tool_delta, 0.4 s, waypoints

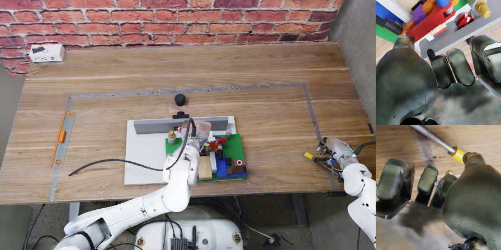R 481 1069 465, -46 83 31, -58 -1 -82, 31, tips 41 -140 240, 43 -180 240, 32 -140 150, 53 -143 142, 67 -149 120. L 68 966 470, 29 95 12, -13 -9 99, 34, tips -8 144 239, -7 188 237, 4 149 142, 22 154 132, 41 162 118. Camera 1123, 0 88 48, 100 0 0

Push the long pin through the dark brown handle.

R501494551502502501503t500499500i500501500 L500500500500500500502t500500500i500500500r500500500l500500500
